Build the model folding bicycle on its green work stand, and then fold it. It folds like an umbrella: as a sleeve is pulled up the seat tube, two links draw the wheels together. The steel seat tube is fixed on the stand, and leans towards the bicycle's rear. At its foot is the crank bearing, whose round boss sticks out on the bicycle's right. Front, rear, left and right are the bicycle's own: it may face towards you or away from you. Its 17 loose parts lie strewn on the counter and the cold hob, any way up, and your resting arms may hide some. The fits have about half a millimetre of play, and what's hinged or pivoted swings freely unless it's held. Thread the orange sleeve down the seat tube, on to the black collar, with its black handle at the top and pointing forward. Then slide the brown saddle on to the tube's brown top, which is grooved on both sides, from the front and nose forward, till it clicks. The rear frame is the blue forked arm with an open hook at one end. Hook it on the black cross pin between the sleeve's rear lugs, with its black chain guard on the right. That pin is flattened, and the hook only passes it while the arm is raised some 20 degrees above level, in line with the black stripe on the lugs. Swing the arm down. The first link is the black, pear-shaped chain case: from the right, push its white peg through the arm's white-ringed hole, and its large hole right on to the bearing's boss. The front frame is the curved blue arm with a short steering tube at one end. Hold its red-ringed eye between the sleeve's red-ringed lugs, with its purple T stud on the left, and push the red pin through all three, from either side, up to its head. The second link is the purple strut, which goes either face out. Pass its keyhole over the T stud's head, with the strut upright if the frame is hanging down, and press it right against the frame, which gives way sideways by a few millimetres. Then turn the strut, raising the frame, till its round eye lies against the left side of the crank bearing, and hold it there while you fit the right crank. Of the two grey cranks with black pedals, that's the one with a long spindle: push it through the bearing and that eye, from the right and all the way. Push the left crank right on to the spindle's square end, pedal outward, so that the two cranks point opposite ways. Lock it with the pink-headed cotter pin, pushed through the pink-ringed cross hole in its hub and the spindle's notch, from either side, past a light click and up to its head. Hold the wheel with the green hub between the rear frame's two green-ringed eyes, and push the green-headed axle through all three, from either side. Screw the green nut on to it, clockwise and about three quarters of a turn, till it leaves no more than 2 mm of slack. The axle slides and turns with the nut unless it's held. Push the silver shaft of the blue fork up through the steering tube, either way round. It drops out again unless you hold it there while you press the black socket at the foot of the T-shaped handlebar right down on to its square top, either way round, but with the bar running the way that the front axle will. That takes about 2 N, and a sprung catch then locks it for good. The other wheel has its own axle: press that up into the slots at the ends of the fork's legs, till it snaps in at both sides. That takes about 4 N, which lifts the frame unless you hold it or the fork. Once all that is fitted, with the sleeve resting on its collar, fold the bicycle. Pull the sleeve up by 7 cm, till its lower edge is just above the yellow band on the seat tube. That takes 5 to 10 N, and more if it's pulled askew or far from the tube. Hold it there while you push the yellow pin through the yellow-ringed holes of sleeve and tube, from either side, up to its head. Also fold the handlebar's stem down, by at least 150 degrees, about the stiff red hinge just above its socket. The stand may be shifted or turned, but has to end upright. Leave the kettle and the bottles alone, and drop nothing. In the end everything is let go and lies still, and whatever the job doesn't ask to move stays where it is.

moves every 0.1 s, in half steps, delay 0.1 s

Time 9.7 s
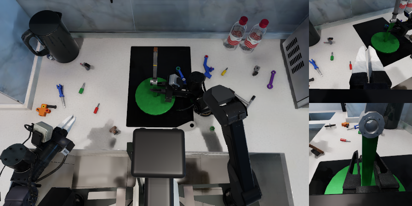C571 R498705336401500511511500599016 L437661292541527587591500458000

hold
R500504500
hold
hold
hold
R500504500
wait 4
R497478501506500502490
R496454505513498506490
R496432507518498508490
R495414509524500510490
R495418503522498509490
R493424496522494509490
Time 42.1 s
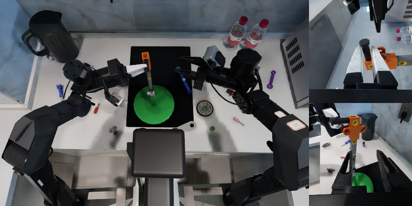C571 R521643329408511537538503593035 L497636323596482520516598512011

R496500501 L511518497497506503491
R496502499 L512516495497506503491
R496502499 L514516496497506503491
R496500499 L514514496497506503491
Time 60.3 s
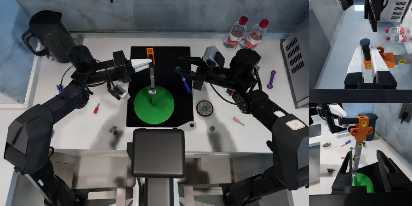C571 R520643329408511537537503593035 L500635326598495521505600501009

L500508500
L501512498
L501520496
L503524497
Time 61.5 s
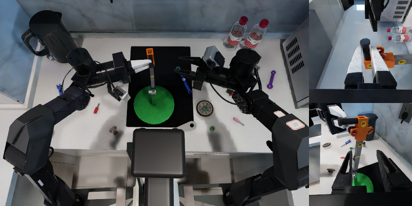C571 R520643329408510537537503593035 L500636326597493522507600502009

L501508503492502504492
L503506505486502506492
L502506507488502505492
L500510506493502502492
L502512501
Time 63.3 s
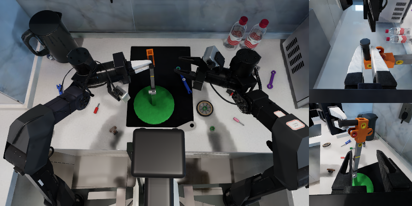C571 R520643329408510537537503593035 L500636326597494522506600500009

L501540496492502506492
L504542495492502506492
L504548495490502505492
L500500500500500500492
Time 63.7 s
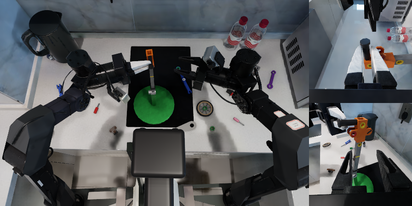C571 R520643329408510537537503593035 L499636326597492523508600502009

L500500500500500500492
L500506500
L500510500
L501510498
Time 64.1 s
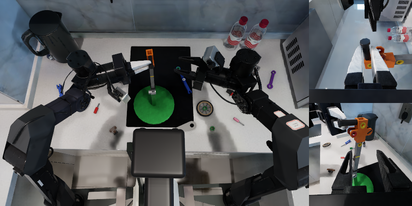C571 R520643329408510537537503593035 L499636326597492523508600502009

L500502500
L500492500500500500492
L501484503
L499478502
L497478501
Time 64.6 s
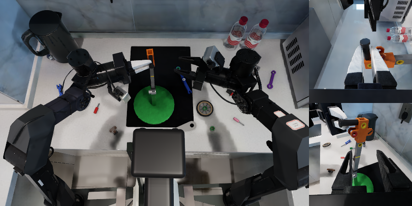C571 R520643329408510537537503593035 L500635326597492523507600501009

L500488500
hold
hold
L499504502
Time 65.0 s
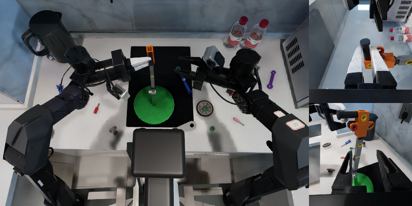C571 R520643329408510537537503593035 L500632326597491522508600502009

L499504502
hold
L499504502
L499504502
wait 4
L499502504495500503492
L500504506492500506492
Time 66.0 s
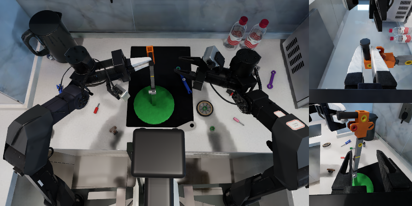C571 R520643329408510537537503593035 L500633326597492522508600501009

L500500506492500506492
L500500506492500504492
hold
hold
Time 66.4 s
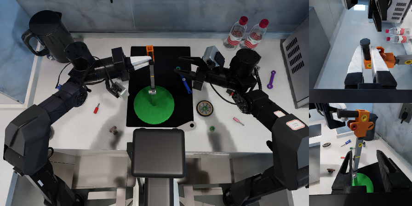C571 R520643329408510537537503593035 L500632327597496522505600497009

hold
hold
hold
hold
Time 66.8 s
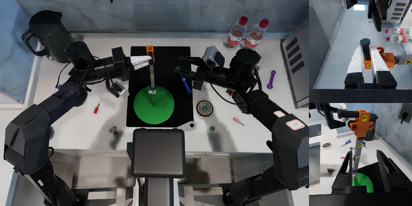C571 R520643329408510537537503593035 L500632327597496522505600497009

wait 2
L500502500
L503506499498500499492
L503506499
L501504498
L500502500
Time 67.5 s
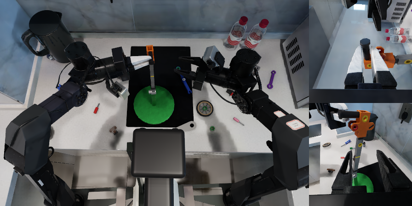C571 R520643329408510537537503593035 L500632327597496522505600497009

L501502503
L503502499
L504504495
L501504492
L496504492
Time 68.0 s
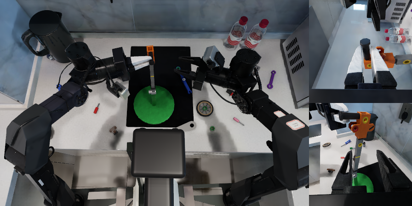C571 R520643329408510537537503593035 L500633327597496522505600496009

L496502499
L497496501
L499498502
L503500503
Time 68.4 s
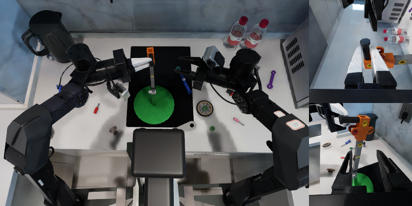C571 R520643329408510537537503593035 L500635327597497522504600495009

L503500497
L501498492
L498500493
L497502497
L497498497
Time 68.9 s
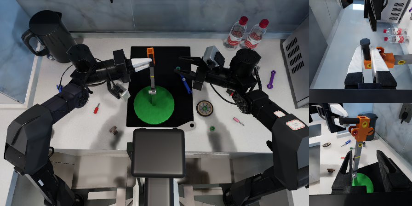C571 R520643329408510537537503593035 L500635327597497522504600495009

L499496497
L499496497
L499496497
L499496497
L499496497
L499496497
L499496497
L499496497
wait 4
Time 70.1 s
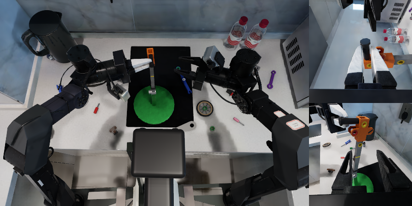C571 R520643329408510537537503593035 L500635326597497522505600495009

hold
L500496500496500501493
L501502498
L501508498
L501512498
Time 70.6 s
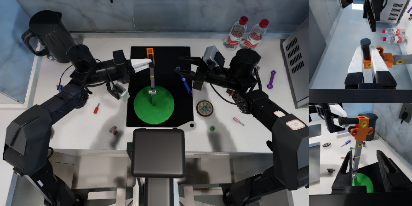C571 R520643329408510537537503593035 L500635326597497523504600494008

L501514498
L503520497
L503520497
L503524497
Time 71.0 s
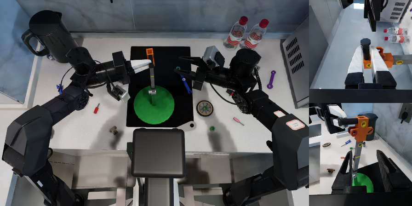C571 R520643329408510537537503593035 L500636326597495523506600496008

L503530497
L500500500500500500493
L500500500
hold
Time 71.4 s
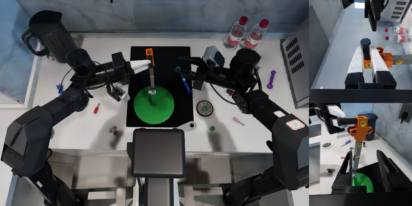C571 R520643329408510537537503593035 L499636326597494524507600497008

L502506501
L502506501
L502502501
L504498501500500500493
L504498501
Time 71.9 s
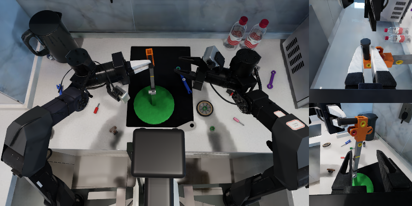C571 R520643329408510537537503593035 L499636326597495524506600496008

hold
hold
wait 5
L506504500498502499514
L510508501496504501513
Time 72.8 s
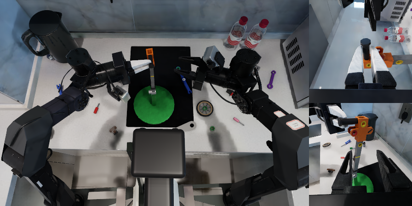C571 R520643329408510537537503593035 L500636326597495524506600496009

L516508503491508501510
L518510504484512503500
L518512504480516504500
L515510505476516503500
